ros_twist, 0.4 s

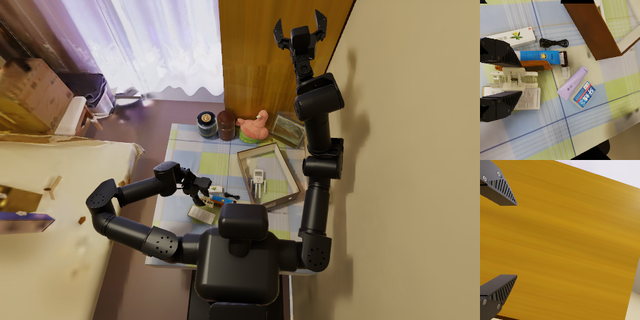R 708 -151 893, 99 10 13, 6 -96 27, 108. L 297 188 142, -11 -32 -94, -96 28 2, 41. Camera -119 11 1429, 45 0 -89, 5 -100 2

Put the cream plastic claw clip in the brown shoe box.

right_twist: {linear: {x: 0.000, y: 0.000, z: 0.000}, angular: {x: 0.00, y: 0.00, z: 0.00}}
right_gripper: {position: 0.108}
left_twist: {linear: {x: 0.071, y: -0.253, z: 0.063}, angular: {x: -0.18, y: 0.03, z: 0.27}}
left_gripper: {position: 0.000}
